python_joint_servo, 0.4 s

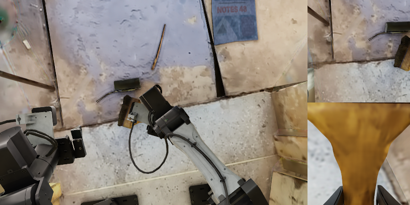R joints 29 97 67 -52 -8 -36, 276 -12 76, 6 19 -98, 91 -41 -3, 31. L joints 12 76 99 -84 7 12, 272 229 320, 50 -1 -87, -2 -100 0, 98. Camera 244 -6 963, 10 -1 -99, -15 -99 -1
right.servo_j([0.506, 1.685, 1.161, -0.901, -0.142, -0.636])
right.gripper.move(0.031)
left.servo_j([0.209, 1.324, 1.735, -1.472, 0.116, 0.203])
left.gripper.move(0.098)

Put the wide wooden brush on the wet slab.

right.servo_j([0.354, 1.712, 1.181, -0.865, -0.032, -0.188])
right.gripper.move(0.000)
